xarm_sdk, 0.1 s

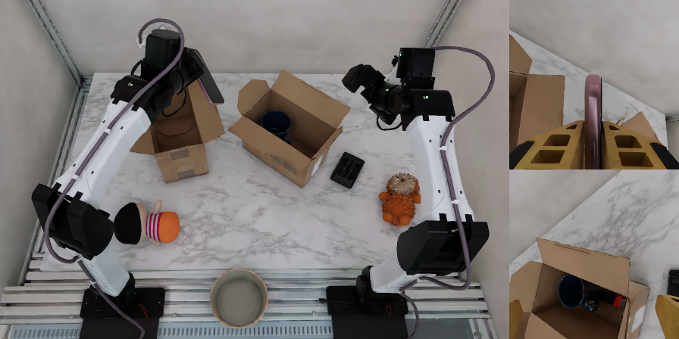R 422 -279 314, 71 21 -67, -29 -79 -55, 90. L 482 131 348, 85 -19 -49, 16 -80 59, 9. Camera -157 6 973, 49 -3 -87, -1 -100 3
right.set_servo_cartesian([422.4, -279.1, 314.2, -140.8, -29.9, -42.4])
right.set_gripper_position(827)
left.set_servo_cartesian([482.3, 130.8, 348.0, 129.7, -40.5, 49.3])
left.set_gripper_position(86)

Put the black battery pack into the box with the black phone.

right.set_servo_cartesian([408.6, -313.1, 247.4, -156.1, -21.2, -36.6])
right.set_gripper_position(833)
left.set_servo_cartesian([480.7, 158.9, 338.3, 143.7, -43.5, 41.0])
left.set_gripper_position(0)
